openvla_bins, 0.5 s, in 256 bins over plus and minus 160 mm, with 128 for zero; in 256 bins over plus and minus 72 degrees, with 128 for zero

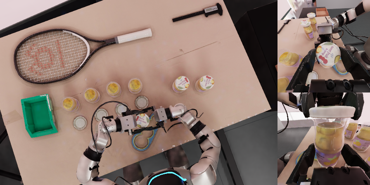R 8 123 1293, -96 29 4, -29 -95 12, 61. L 17 111 1222, 89 -13 44, 20 97 -11, 59. Camera 1392, 0 -10 -99

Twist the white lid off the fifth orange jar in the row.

128 125 129 128 135 184 136 128 127 128 128 123 83 138
